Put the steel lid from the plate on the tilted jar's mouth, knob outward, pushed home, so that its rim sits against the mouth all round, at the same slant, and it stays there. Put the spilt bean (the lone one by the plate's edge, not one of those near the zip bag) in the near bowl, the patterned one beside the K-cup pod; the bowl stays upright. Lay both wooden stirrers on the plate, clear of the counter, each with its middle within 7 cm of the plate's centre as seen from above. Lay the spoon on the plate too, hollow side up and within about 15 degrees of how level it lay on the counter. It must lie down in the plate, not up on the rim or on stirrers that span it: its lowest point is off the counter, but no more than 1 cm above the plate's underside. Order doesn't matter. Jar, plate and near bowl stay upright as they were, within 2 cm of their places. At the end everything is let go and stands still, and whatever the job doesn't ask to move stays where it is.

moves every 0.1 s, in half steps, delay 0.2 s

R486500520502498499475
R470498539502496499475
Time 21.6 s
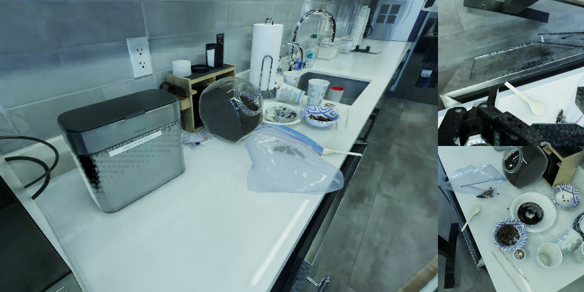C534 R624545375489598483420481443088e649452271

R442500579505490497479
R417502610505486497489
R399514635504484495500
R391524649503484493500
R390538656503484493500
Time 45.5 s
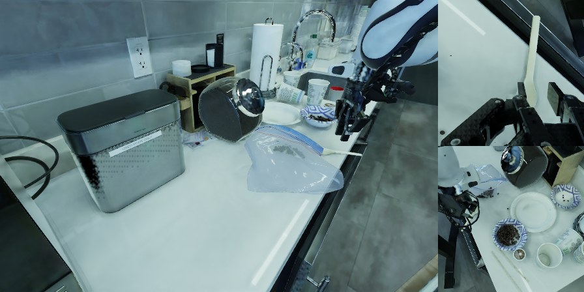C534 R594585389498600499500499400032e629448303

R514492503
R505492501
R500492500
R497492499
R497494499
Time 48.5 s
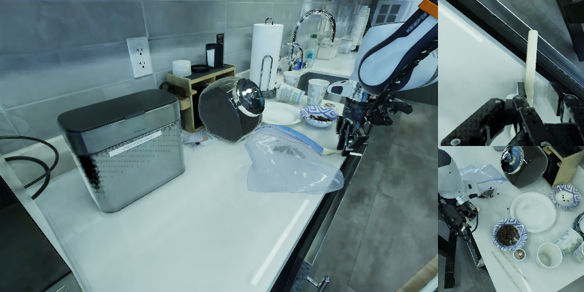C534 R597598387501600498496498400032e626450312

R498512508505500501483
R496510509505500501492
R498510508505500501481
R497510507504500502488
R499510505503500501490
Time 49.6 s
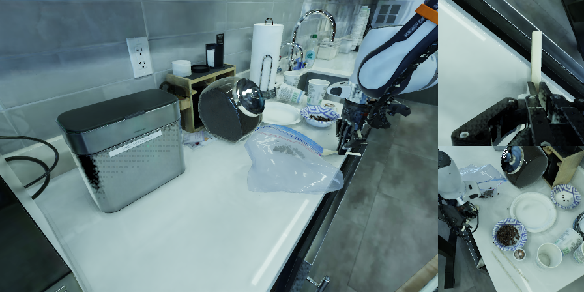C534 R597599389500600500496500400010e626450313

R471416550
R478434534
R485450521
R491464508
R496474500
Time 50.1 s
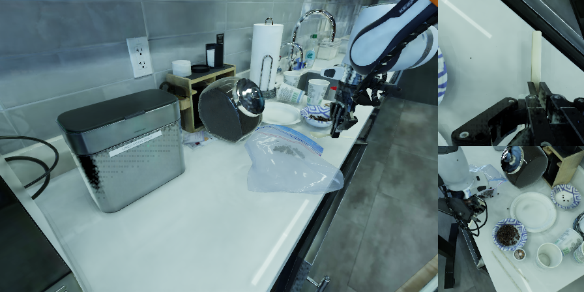C534 R592589398500600501496501400010e627450311

R498478497
R499480494
R499482494
R499480494
R498482497
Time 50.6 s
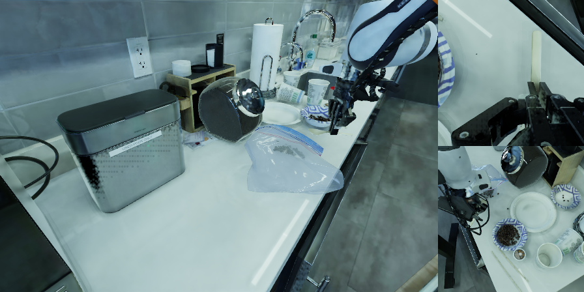C534 R592587399500600501496501400010e627450311

R498486497
R498492497
R500498496
hold
hold
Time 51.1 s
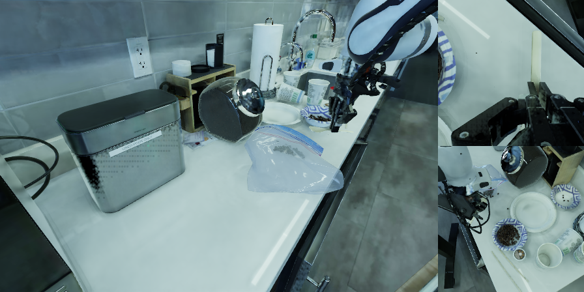C534 R592585399500600500496500400010e627449310

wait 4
R487502522501510502490
R476500545501522502490
R451498590501540502490
R430500625498556501490
R415506653497568499490
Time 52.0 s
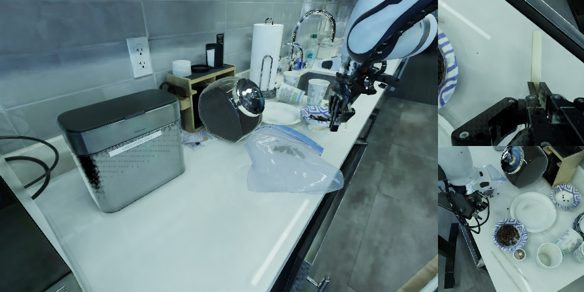C534 R590584401500600500490500401010e626450312

R406512670496574500490
R404518678496576500490
R406522682496578500490
R409522683495578499490
R410522682496578498490
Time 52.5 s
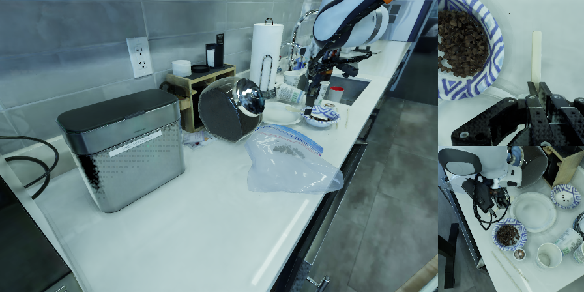C534 R576580425499600501448501414010e619457328

R421540661496566498490
R432558640497554499490
R455580597499534498490
R475590564499518498490
R489582539498508497490
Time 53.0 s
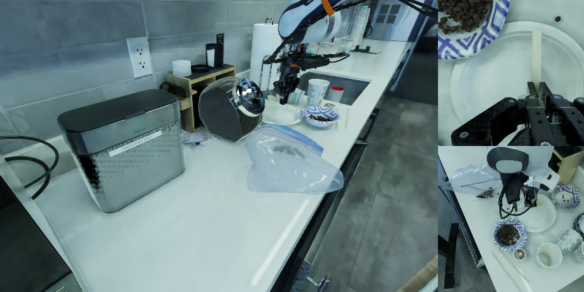C534 R562583450499600500417499444010e609473347

R494568529
R495550526
R495540524
R497534523
R497532523
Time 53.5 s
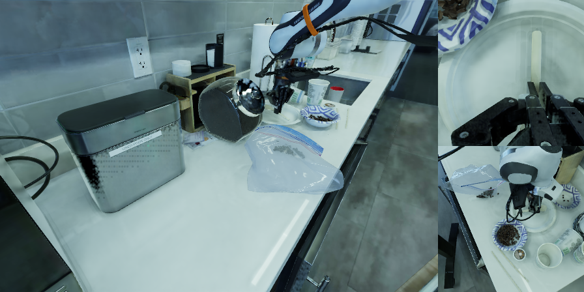C534 R560595454500600498414499449010e605482353

R497526523
R499522522
R498518520504502500514
R498516520504502500514
R498516520504500500513
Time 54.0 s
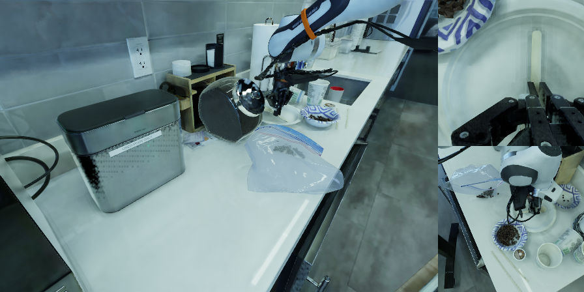C534 R560597454500600497414498449010e605484354

R498516520504500500505
R499516517
R498514513
R500508507
R500502504
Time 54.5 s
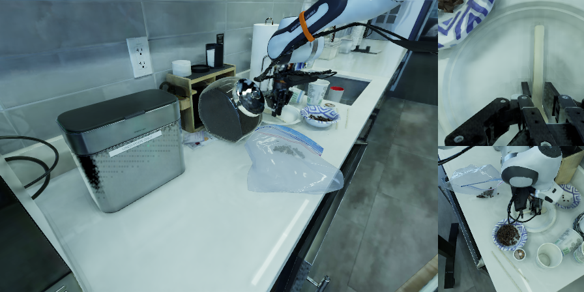C534 R560598455500600499414499449023e604485355

hold
R502496499
R501496497
R502498496
R502498496
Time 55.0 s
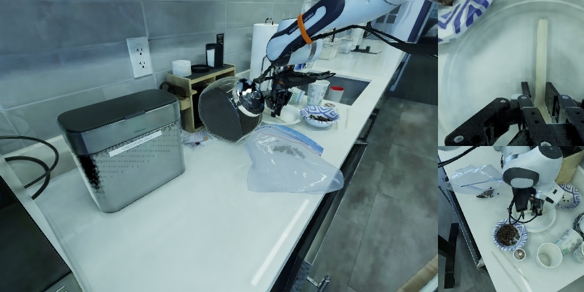C534 R560599457500600500414500450023e603486355

R502498496
R502498496
R502498496
R502498496
R502498496
R502498496
R502498496
R502498496
R502498496
R502498496
R502498496
R502498496
R502498496
R501498495
R500498496
R500498496
hold
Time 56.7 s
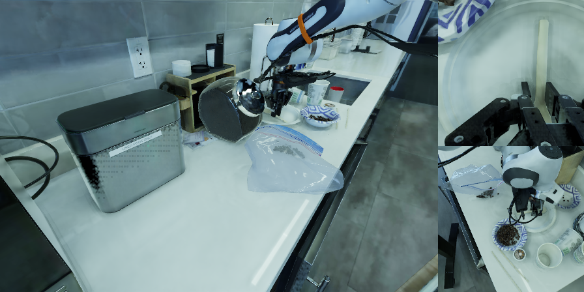C534 R560599457500600500414500449023e603486355

hold
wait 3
R497474499
R497448499
R505420469501510502500
R510400438501520502500
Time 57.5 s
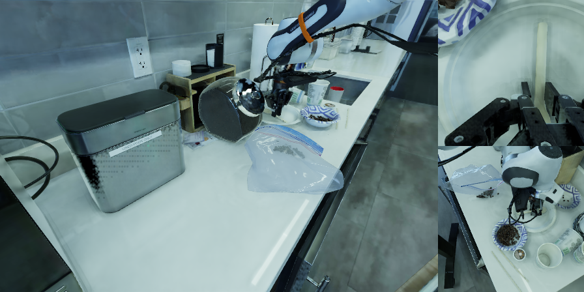C534 R560598456500600499414500449023e604484354

R521426390500534500500
R529458350501546497500
R533486345501546497500
R532502358503544498500
R528504395506534499500
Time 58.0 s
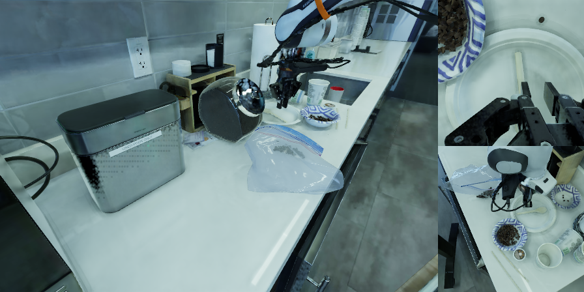C534 R562585443499600497408498462023e607472344

R522502428507528500500
R515498466507518500500
R507496489507512500500
R501496506507508500500
R497498511507508500500
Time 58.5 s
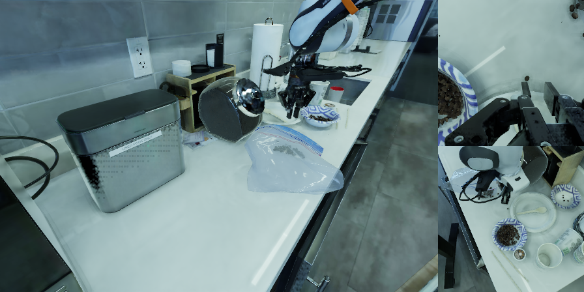C534 R566585424500600496403499477023e611461333

R495500515507506500500
R495500515507506500500
R496500512506504499500
R496500509
R499500505
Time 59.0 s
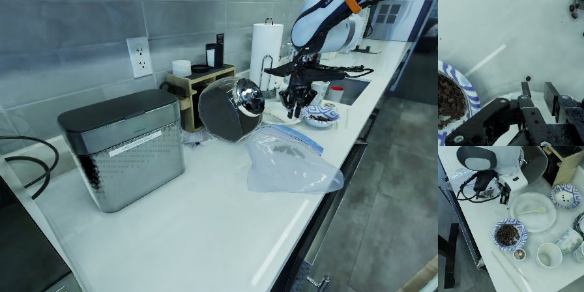C534 R566585425499600498402499479023e612460332

R502502503
R504502502
R504502502
R504502502
hold
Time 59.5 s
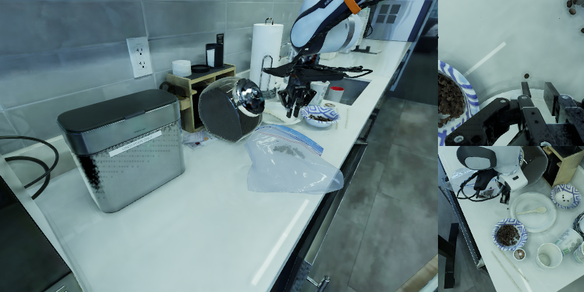C534 R566585425499600500402499480023e611460331

hold
hold
hold
hold
R500522500
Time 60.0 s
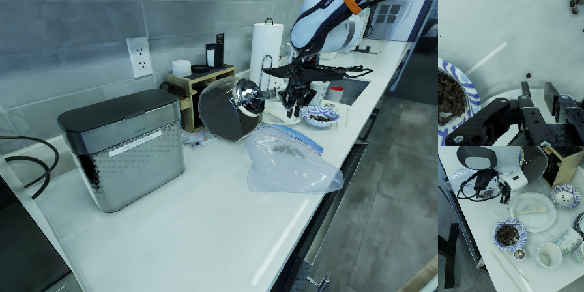C534 R566585425500600500402500480023e611461332

R500542500
R499556503
R499564503
R498554504
R497544502
R495532503
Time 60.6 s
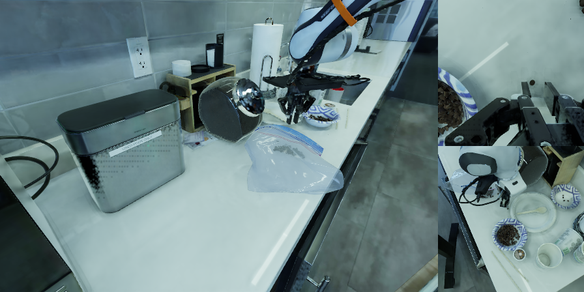C534 R567592425501600500402501480023e610463334

R495524503
R494518501
R494516501
R494514501
R494514501
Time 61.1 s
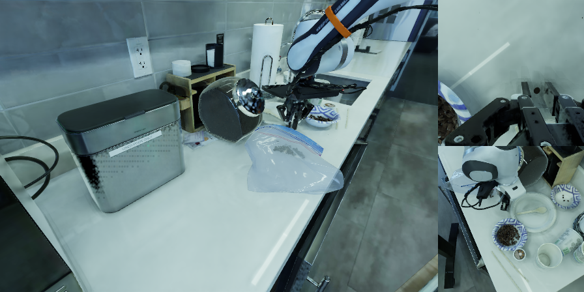C534 R567598425502600500402502480023e608465337

R493514500
R493514500
R493512500499500505491
R493510500499500505491
R493510500498500504488
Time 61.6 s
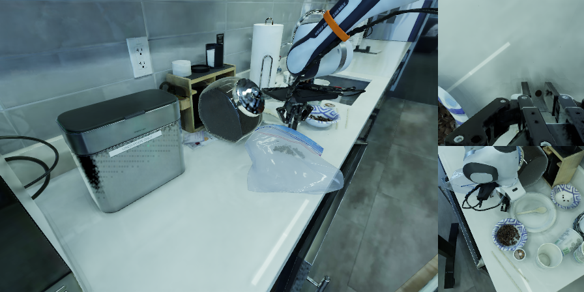C534 R567600425502600500402502480022e607466337

R495512499498500504494
R495512499498500504487
R495512499498500504491
R495512499498500504494
R495512499498500504495
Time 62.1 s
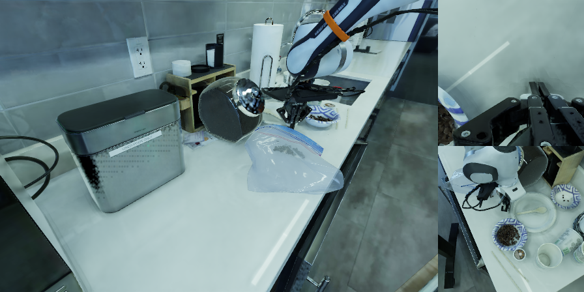C534 R567600426501600501402501480005e607466337

R495486499498500504495
R495462499
R495432499
R495404499
R497402495
R500414493
R504442491
R506464490
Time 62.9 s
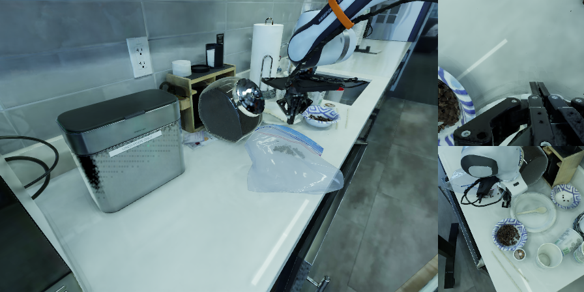C534 R566591427499600502402500480005e609463335

R507480491
R507484491
R507484491
R507484491
R506484494
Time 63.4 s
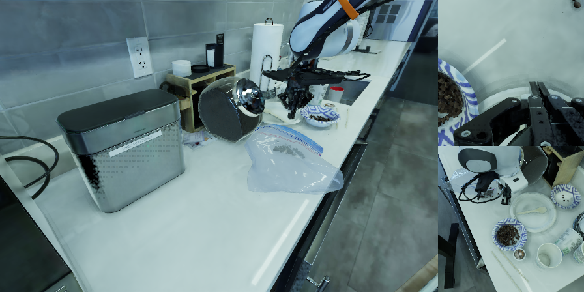C534 R565587426499600501402499480005e611461332

R503486498
R503490501
R501496502
hold
hold
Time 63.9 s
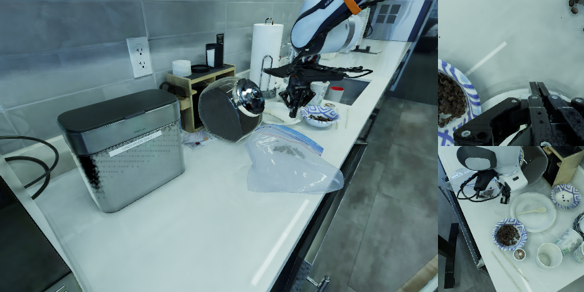C534 R566585425499600500402499481005e611461332

hold
hold
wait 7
R522500513502506499495
R543498526502514499495
R583494546502526499495
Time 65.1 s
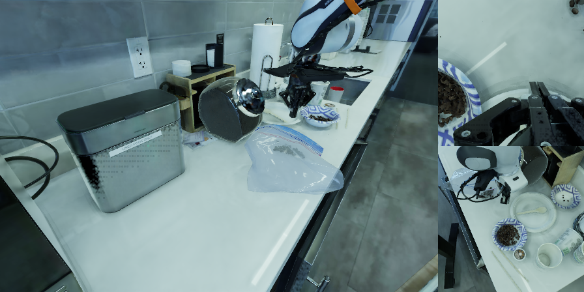C534 R566585425500600499402499480005e612461332

R612492563500536500495
R630490574500544500495
R634488576500548500495
R612502566500544500495
R588516557498538501495
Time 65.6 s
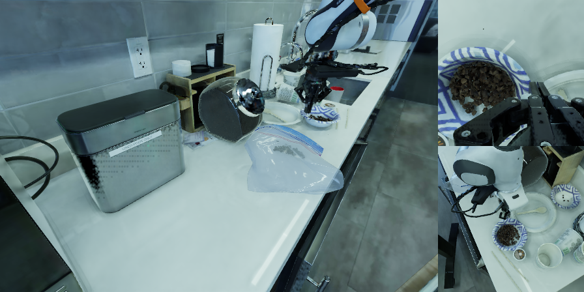C534 R585584435501600500400501496005e615461334

R544534534498526501495
R512546521498518501495
R493548511501512502495
R487544510501508502495
R486536511504508502495
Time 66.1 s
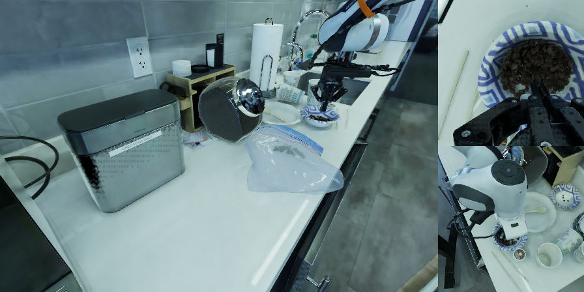C534 R601588442501600499401501512005e617464339

R486530511504506502495
R486518511505506501495
R486510511505506501495
R486502511505506501517
R486498511504506502517
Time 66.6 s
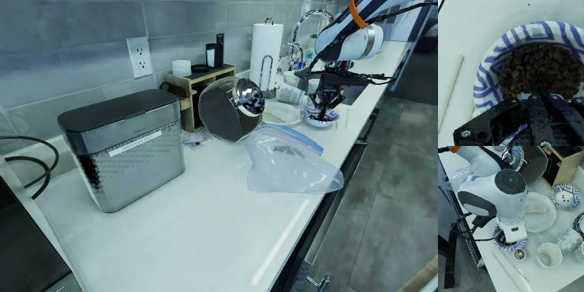C534 R601594442501600498401502513005e616466342

R486498511504506502515
R485500509504506502506
R488502507504504502500
R490502503
R494502501
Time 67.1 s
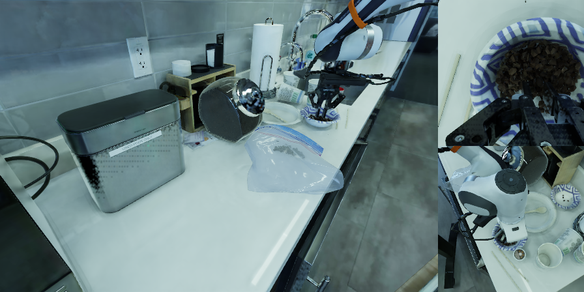C534 R601593443501600499401501514021e616467342

hold
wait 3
R502476499
R503450498
R526418505500506500500
R553392508499514498500
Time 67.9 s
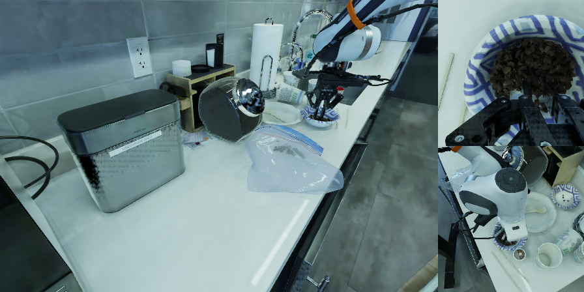C534 R599593444500600500401500515022e616466342

R604408517497526499500
R643434524496534498500
R662470529495540499500
R663496531493540500500
R631518529493534500500
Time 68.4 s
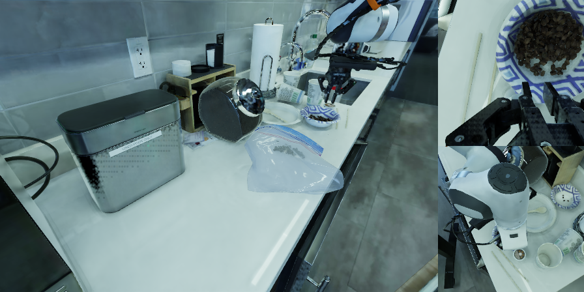C534 R609581449499600503403499526022e619463339

R602532527493528500500
R565536519495520499500
R539534514495514499500
R520520509496508500500
R511508507
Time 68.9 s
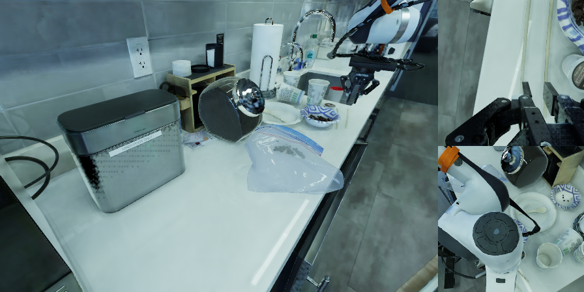C534 R635583454500600502411499547022e624467345

R510498506
R511496503
R513496502
R511498498
R507500496
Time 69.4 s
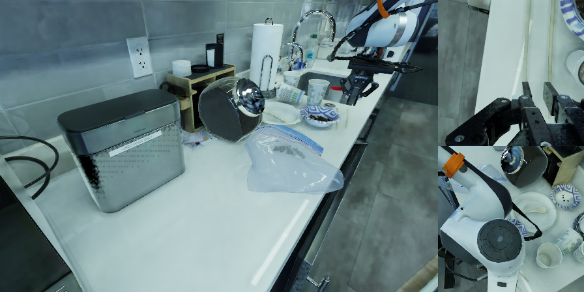C534 R636585455500600501413499549022e624468347

R502500496
hold
hold
hold
hold
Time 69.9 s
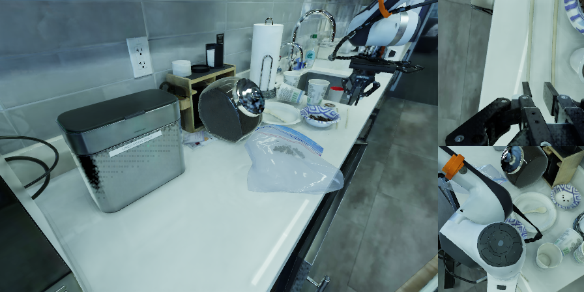C534 R637585455500600500413500549022e625469347

hold
R499512498
R499526498
R499546498
R499560498
R499560503
R499554503
